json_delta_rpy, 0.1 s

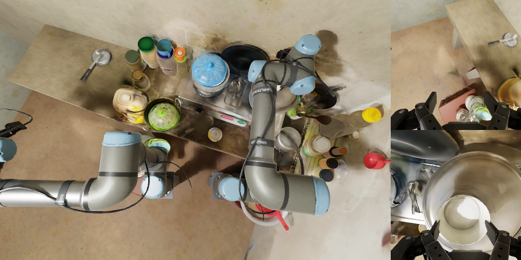R 502 -388 331, -1 0 -100, -17 -99 0, 83. L 223 763 399, 35 19 -92, 71 -70 13, 88. Camera 73 -14 1192, 23 0 -97, 2 -100 0

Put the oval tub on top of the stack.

{"right": {"position": {"x": -0.6, "y": -1.1, "z": 7.9}, "rotation": {"roll": 0.0, "pitch": -0.1, "yaw": -0.2}, "grip": 0.70}}
